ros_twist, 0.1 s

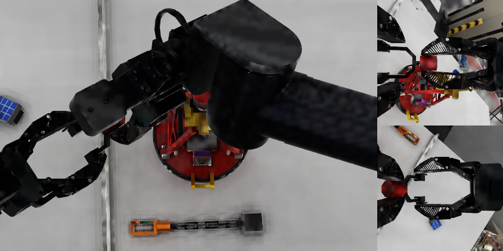R 442 102 218, -6 46 -89, 86 47 19, 25. L 424 146 187, 51 -74 -43, -86 -48 -19, 64. Camera 203 11 1071, 25 -2 -97, -8 -100 0

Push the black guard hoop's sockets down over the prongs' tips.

right_twist: {linear: {x: 0.021, y: 0.001, z: 0.033}, angular: {x: -0.01, y: -0.06, z: 0.02}}
right_gripper: {position: 0.000}
left_twist: {linear: {x: -0.064, y: 0.102, z: 0.062}, angular: {x: 0.00, y: 0.00, z: 0.00}}
left_gripper: {position: 0.065}
